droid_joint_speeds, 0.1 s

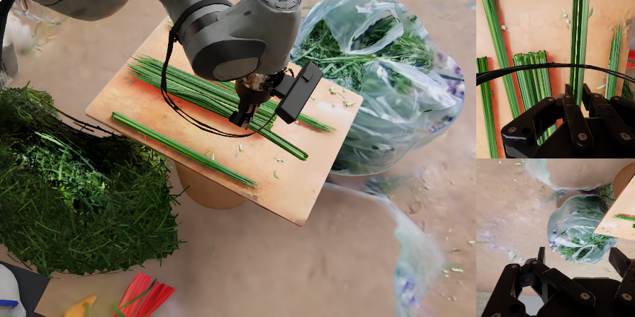R joints -3 -62 -6 -160 -2 126 -7, 353 -432 395, 48 0 -88, -3 100 -2, 87. L joints -4 27 -34 -116 23 137 -128, 484 28 96, 1 0 -100, -97 22 0, 17. Camera 1 -11 854, 46 3 -89, 29 -95 11

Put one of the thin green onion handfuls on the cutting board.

[0.00, 0.00, 0.00, 0.00, 0.00, 0.00, 0.00, 0.00, 0.20, -0.27, 0.00, 0.12, -0.32, -0.32, 0.23, 1.00]
